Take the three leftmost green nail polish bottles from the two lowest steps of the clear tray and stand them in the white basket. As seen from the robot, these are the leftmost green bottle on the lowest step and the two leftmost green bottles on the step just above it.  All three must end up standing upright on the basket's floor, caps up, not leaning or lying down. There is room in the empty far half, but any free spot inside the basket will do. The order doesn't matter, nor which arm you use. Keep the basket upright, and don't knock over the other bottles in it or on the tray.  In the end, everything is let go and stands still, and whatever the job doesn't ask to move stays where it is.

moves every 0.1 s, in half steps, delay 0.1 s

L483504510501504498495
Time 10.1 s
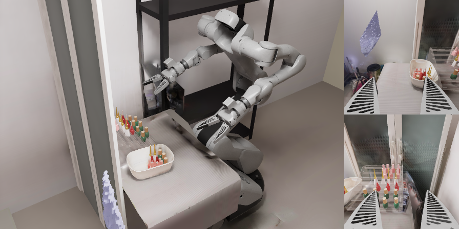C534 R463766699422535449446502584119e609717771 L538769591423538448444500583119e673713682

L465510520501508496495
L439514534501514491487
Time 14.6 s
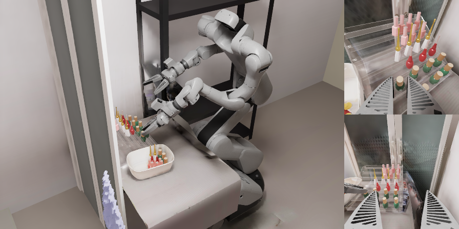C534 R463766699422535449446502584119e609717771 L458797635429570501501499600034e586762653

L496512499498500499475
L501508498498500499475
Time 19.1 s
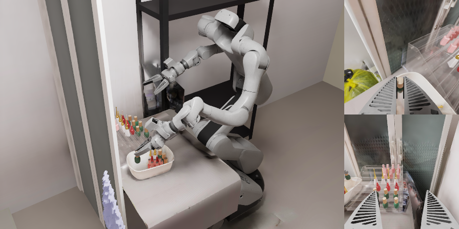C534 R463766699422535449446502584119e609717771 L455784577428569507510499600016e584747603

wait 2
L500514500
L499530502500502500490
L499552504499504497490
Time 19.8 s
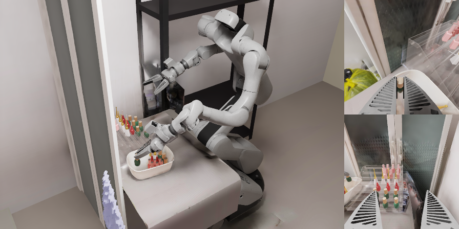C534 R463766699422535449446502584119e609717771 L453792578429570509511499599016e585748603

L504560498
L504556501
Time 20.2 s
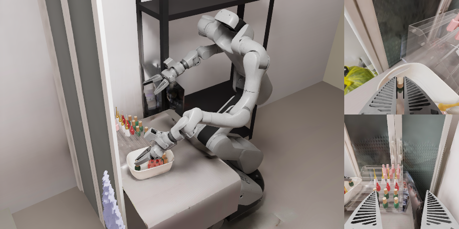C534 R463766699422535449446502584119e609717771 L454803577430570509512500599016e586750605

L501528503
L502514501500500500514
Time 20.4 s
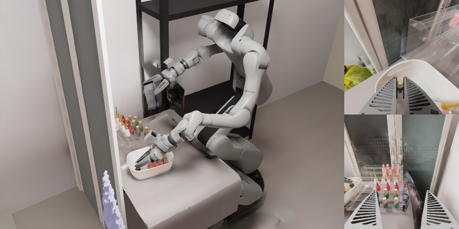C534 R463766699422535449446502584119e609717771 L454805577430571509512500599016e586750606

L502506501500500500514
L500504500500500500512
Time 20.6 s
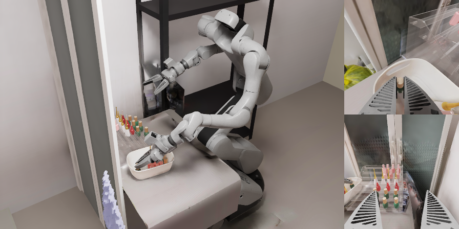C534 R463766699422535449446502584119e609717771 L454806577430571509512500599027e587751606

hold
Le504498493
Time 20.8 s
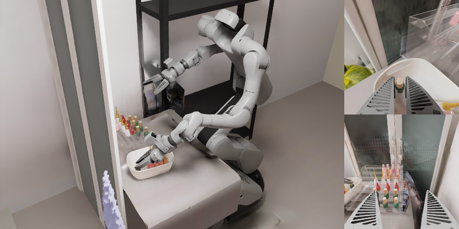C534 R463766699422535449446502584119e609717771 L454806577430571509512499599028e587750606

Le504496493
L502502497
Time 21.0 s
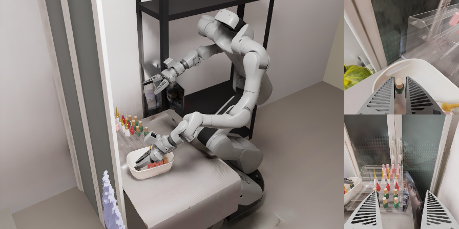C534 R463766699422535449446502584119e609717771 L454806578430570509512499599028e587750605

hold
hold
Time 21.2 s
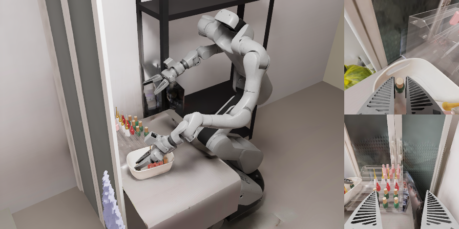C534 R463766699422535449446502584119e609717771 L454806577430570509512500599028e587750605

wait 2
L502478501501500503500
L500454500
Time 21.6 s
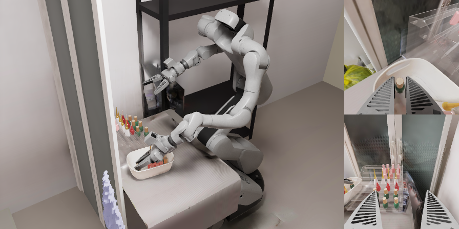C534 R463766699422535449446502584119e609717771 L454804578429570509512500599028e587750605

L505428521502498508500
L511414537501498513500
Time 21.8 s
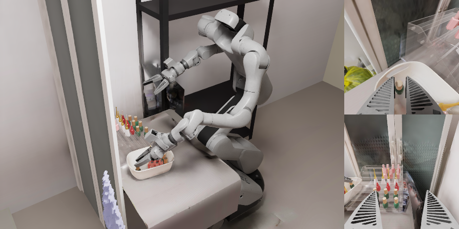C534 R463766699422535449446502584119e609717771 L454795580426567509512499599028e589751605

L527444578500496514500
L536476608501494513500
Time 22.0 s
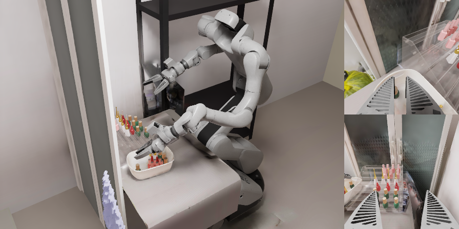C534 R463766699422535449446502584119e609717771 L455789585424564508511501599028e592754609

L539498632503494509505
L536502633503494509505
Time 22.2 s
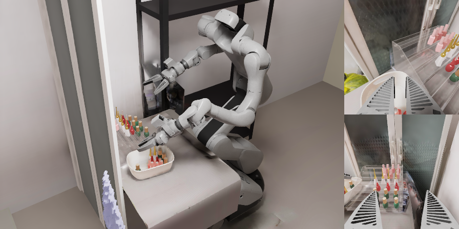C534 R463766699422535449446502584119e609717771 L458788598421561507509500600030e597758618

L527504632501494506500
L521506630502494501500
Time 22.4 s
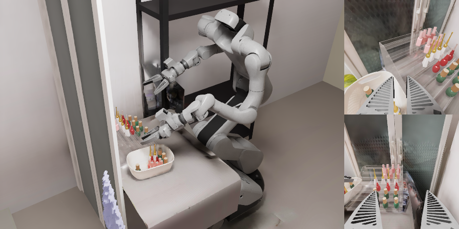C534 R463766699422535449446502584119e609717771 L461788612419559506507501600032e600762628

L506502627502492494500
L495502622502492489500
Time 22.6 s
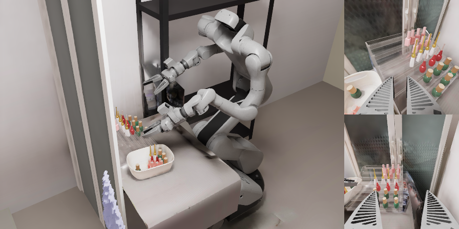C534 R463766699422535449446502584119e609717771 L461789629421561504505500600032e598764637

L486498604501492488500
L480496583499492490500e436492599
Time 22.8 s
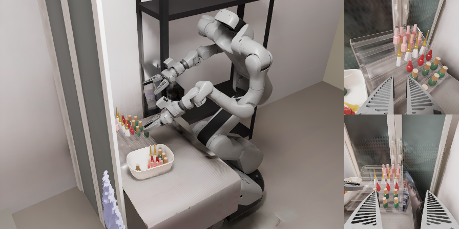C534 R463766699422535449446502584119e609717771 L460788638423564501502501600032e593764645

L482496563503496492500
L488498550503498495500
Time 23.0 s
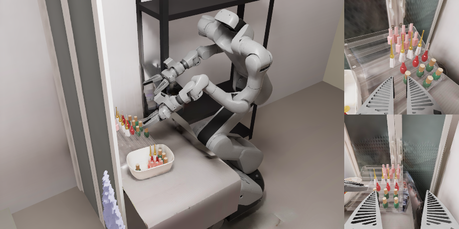C534 R463766699422535449446502584119e609717771 L458788644425566501502500600032e589763650

L497500519
L501502506
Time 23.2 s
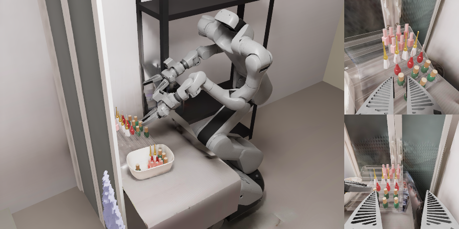C534 R463766699422535449446502584119e609717771 L457788647425566502502500600032e587762653

L503504495
L502504494
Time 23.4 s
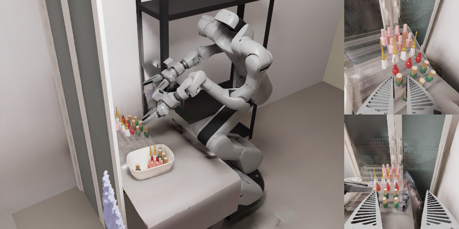C534 R463766699422535449446502584119e609717771 L457788647425566502501499600032e587762654

L502504494
L502504494
L503502492
L503502495
L502502494
L502502494
L503502492
L503502492
L502502494
L494514494501498496500
L487526491501498491500
L478530490498498492500
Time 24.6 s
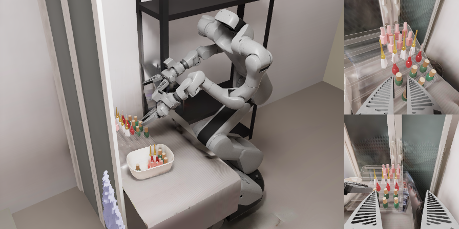C534 R463766699422535449446502584119e609717771 L456791647427569502501499600032e585761655

L473530494499498494500
L473528494
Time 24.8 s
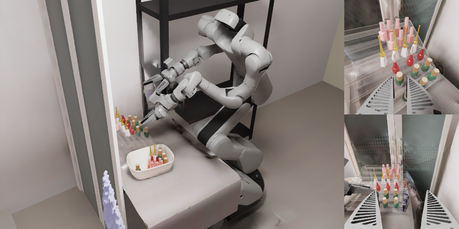C534 R463766699422535449446502584119e609717771 L454794646429570500500499600032e583761656

L472526498
L478520500
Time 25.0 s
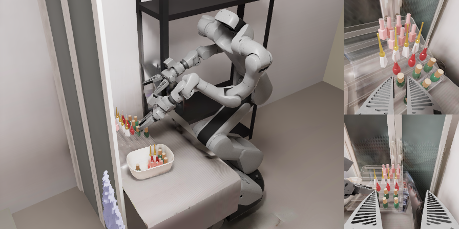C534 R463766699422535449446502584119e609717771 L451797645429570500500499600032e582760657

L484516502
L493508500500500500477
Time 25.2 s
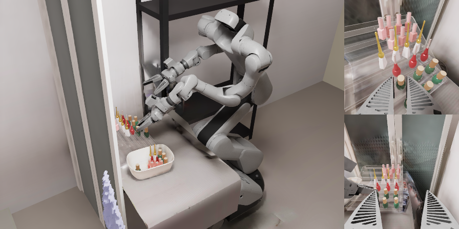C534 R463766699422535449446502584119e609717771 L450798646429570501500499600026e581760658

L498504499500500500477
L500502500500500500489
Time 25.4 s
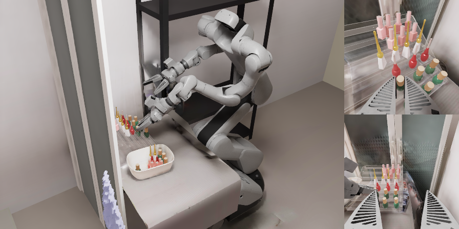C534 R463766699422535449446502584119e609717771 L450798646429570501500499600017e581760658

L500502500500500500493
L501502498500500500493
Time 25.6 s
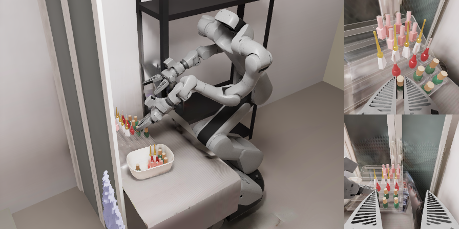C534 R463766699422535449446502584119e609717771 L450798646429570501500499600016e581760658

L499500497500500500493
L498500499
L500502500
L501502498
hold
L501478498501500503490
L500456500501500506490
L503426481499502512490
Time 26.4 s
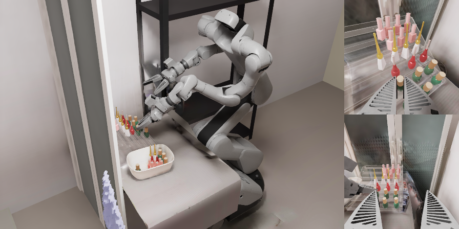C534 R463766699422535449446502584119e609717771 L450794647428569502501498600016e581760657

L507406464497502515490
L521416422498504518490
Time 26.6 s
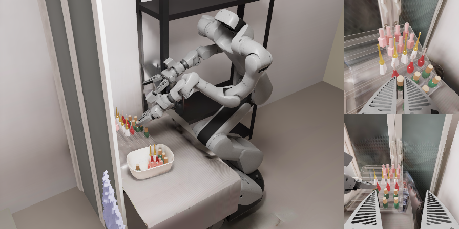C534 R463766699422535449446502584119e609717771 L450786644424565503502498600016e581761653

L530434395499508519490
L529454375497510515490e539510420
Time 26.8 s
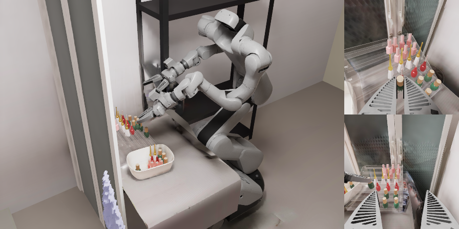C534 R463766699422535449446502584119e609717771 L453779634421561505504497600016e584762646

L519460378496512509490e525500416
L505472375496512502490
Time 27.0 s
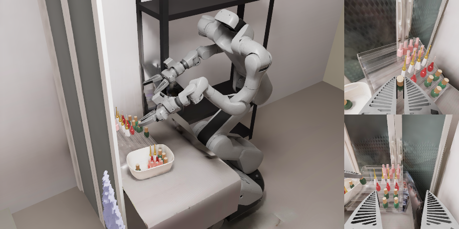C534 R463766699422535449446502584119e609717771 L456776622419558508508498600016e587762637

L493480370496512499490
L485492369496510492490
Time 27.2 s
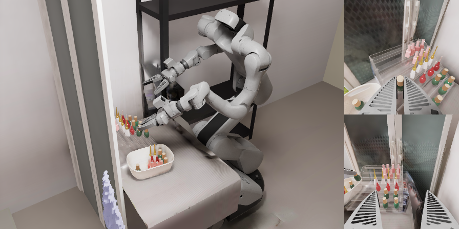C534 R463766699422535449446502584119e609717771 L455774610419558511513498599016e586760627

L481502371495510489490e479438363
L483524400495508487490e489442387
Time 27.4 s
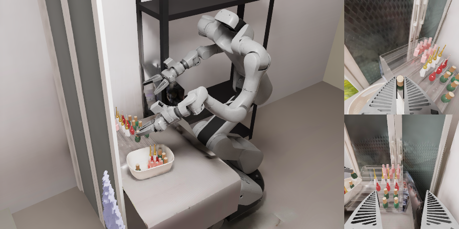C534 R463766699422535449446502584119e609717771 L453776597423562515518497598016e584754612

L495548415492502483490
L497546462495500487490
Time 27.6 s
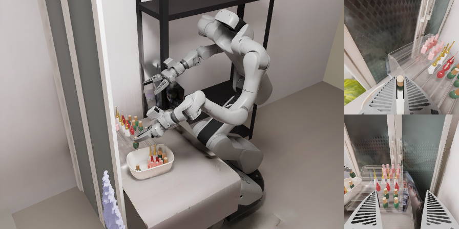C534 R463766699422535449446502584119e609717771 L453781591427567514518498598016e583750607

L497534486496500492490
L498518496e508490481
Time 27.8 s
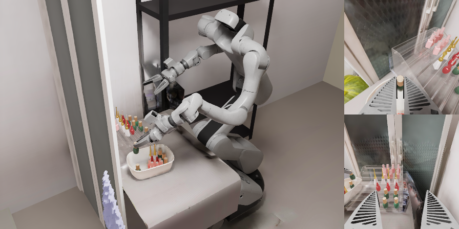C534 R463766699422535449446502584119e609717771 L453783590428568514518499598016e583749606

L499506494e508490481
L504500491
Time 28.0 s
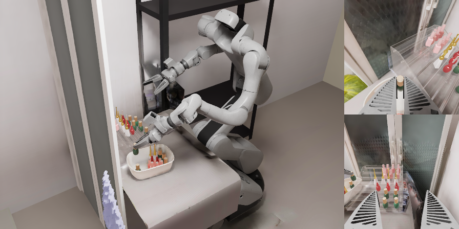C534 R463766699422535449446502584119e609717771 L452784590429569514518499598016e583749604

L502498494
hold
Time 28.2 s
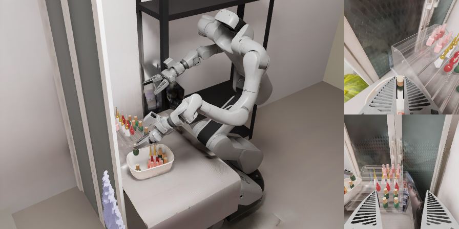C534 R463766699422535449446502584119e609717771 L453784590429569513518499598016e583748604

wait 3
L499516497
L499532497499500497490
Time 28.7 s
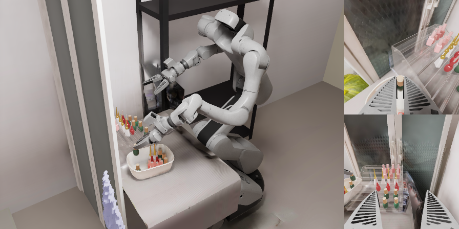C534 R463766699422535449446502584119e609717771 L452786589429569513518500598016e583749604

L501554503
L499564504501500496490
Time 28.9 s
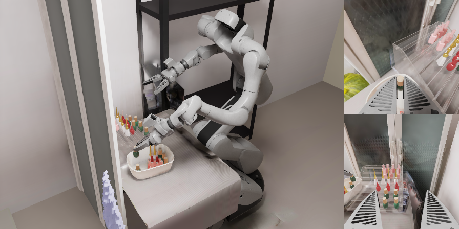C534 R463766699422535449446502584119e609717771 L452791588430570512517500598016e584750606

L502566508e514506505
L501558506e516506501
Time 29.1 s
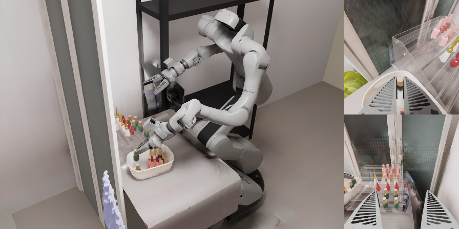C534 R463766699422535449446502584119e609717771 L452795589430570513517499598016e585750606

L504558501
L503554502
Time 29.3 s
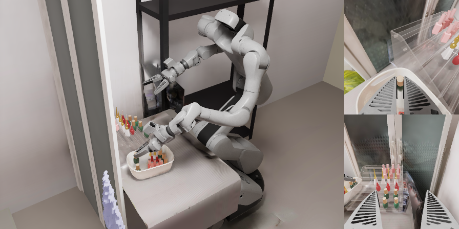C534 R463766699422535449446502584119e609717771 L452801589430571512517500598016e586751607

L501540506
L501528506
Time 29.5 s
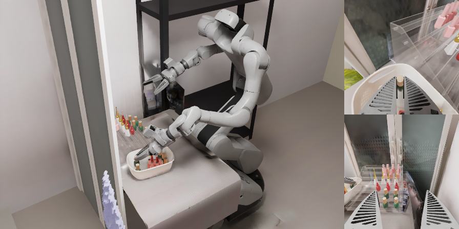C534 R463766699422535449446502584119e609717771 L452805589430571512517500598016e586752608

L501516503500500500514
L501508503500500500514
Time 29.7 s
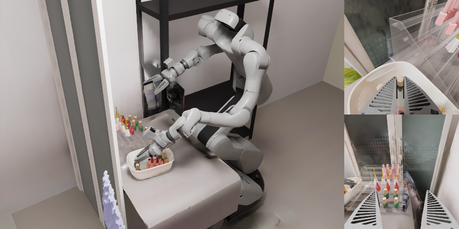C534 R463766699422535449446502584119e609717771 L452806589430571512517500598017e587752608

L501502503502500501512
L501502503
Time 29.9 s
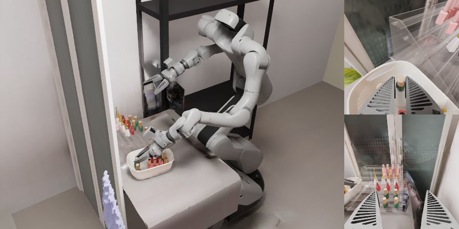C534 R463766699422535449446502584119e609717771 L452806589430571512517500599028e587752608

L501502503
L499504504
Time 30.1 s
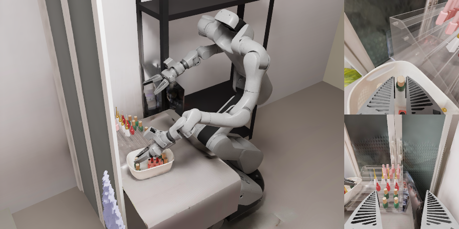C534 R463766699422535449446502584119e609717771 L452806589430570513517499598028e587752608

L499504504
hold
hold
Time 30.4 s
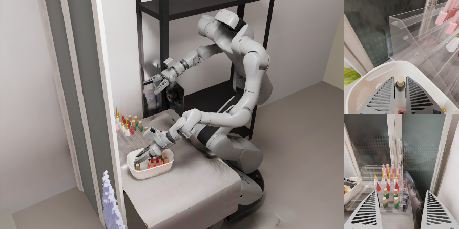C534 R463766699422535449446502584119e609717771 L452807589430570513517499598028e587752608

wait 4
L500476500
L500452500501500503500
L501418506500500507500
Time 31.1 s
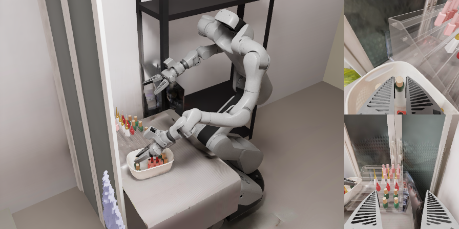C534 R463766699422535449446502584119e609717771 L452803590430570514518499598028e587752608

L505398513501498510500
L517418553499494512500
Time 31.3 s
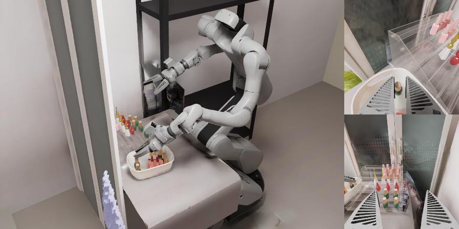C534 R463766699422535449446502584119e609717771 L452792592427567514518499598028e588752608

L528448591500492514500e547542563
L537482624503492514505
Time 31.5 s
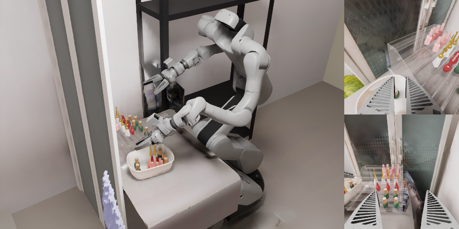C534 R463766699422535449446502584119e609717771 L455785602422562510514501599029e593757615

L541498632505490511505
L542512634504490505500
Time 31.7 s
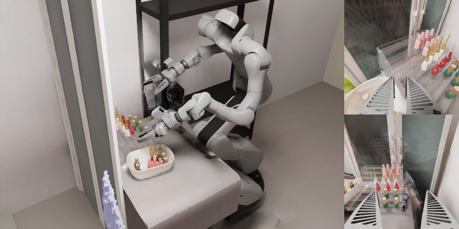C534 R463766699422535449446502584119e609717771 L458785612420559509512501599032e596760623

L543518630503490499500
L542528624503490492500
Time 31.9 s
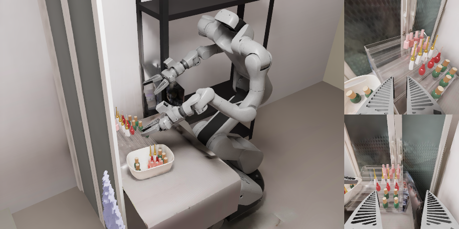C534 R463766699422535449446502584119e609717771 L461786625419559507509500600032e600763633

L540536619502488487500e509510608
L534534603502490487500e503504603
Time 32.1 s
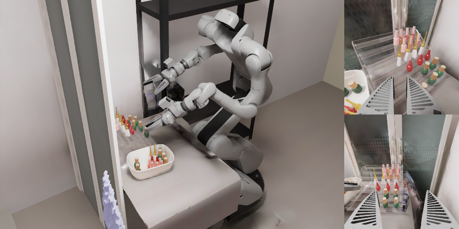C534 R463766699422535449446502584119e609717771 L465789637422562504505501600032e601764643

L529528592502492489500
L522522561501494491500
